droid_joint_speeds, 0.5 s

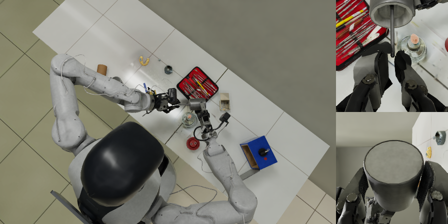R joints 2 -46 -43 -95 79 -45 -4, 486 -55 172, 61 79 1, -1 2 -100, 64. L joints 5 -35 15 -126 14 25 -12, 405 37 183, 57 -63 -52, -74 -68 0, 4. Camera 172 -92 1348, 15 12 -98, 64 -77 0

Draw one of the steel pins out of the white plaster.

[0.00, 0.00, 0.00, 0.00, 0.00, 0.00, 0.00, 0.80, 0.00, 0.21, 0.06, -0.14, 0.07, -0.05, 0.03, 1.00]
